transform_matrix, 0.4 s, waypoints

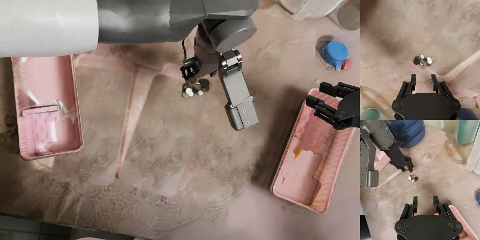R 368 -229 185, 40 72 -57, 74 -61 -27, 34. L 397 -34 86, 0 -2 -100, -55 84 -2, 33. Camera 145 25 847, 20 -4 -98, 16 -98 8
right matrix: 0.540 0.743 0.396 0.368 0.315 -0.615 0.723 -0.229 0.780 -0.266 -0.566 0.185; gripper: 0.034
left matrix: -0.837 -0.548 0.000 0.397 -0.548 0.836 -0.021 -0.034 0.011 -0.017 -1.000 0.086; gripper: 0.033

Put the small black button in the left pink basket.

right matrix: 0.541 0.750 0.380 0.370 0.323 -0.603 0.729 -0.226 0.776 -0.272 -0.569 0.184; gripper: 0.033
left matrix: -0.864 -0.503 -0.001 0.401 -0.503 0.864 -0.003 -0.033 0.002 -0.002 -1.000 0.087
